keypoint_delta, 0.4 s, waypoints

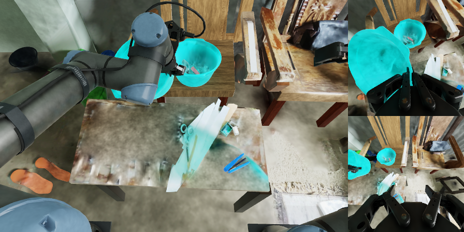R 356 404 371, -1 87 50, 100 1 -1, 87. L -36 612 531, 9 91 40, 94 6 -35, 5. Camera 847, -3 86 50, 100 3 0

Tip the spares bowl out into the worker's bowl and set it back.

L479507446472514470485512471
